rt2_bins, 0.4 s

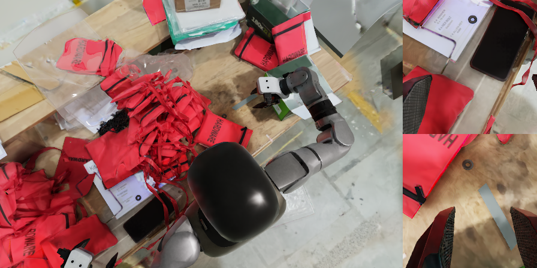R 233 -260 103, 32 60 -73, 91 -42 6, 43. L 80 342 151, 39 -54 -75, -82 -58 -1, 82. Camera 24 53 876, 25 -13 -96, -52 -86 -2

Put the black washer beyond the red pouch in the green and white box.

0 140 151 107 112 133 181 149 128 128 128 128 128 128 0
